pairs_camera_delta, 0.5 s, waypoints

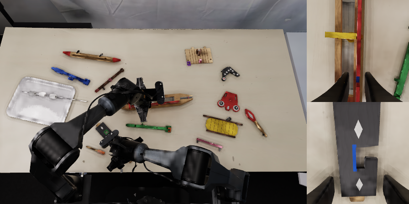R -106 217 897, 0 34 94, 72 -65 24, 57. L -25 2 878, 22 15 96, 11 98 -18, 16. Camera 933, 2 -34 -94

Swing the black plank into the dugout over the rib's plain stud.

R: position x=+0 y=+0 z=+2 rotation rx=+0.3 ry=-0.7 rz=+0.7 grip=-42 | L: position x=-1 y=+0 z=+1 rotation rx=-0.2 ry=+0.2 rz=+0.0 grip=+1
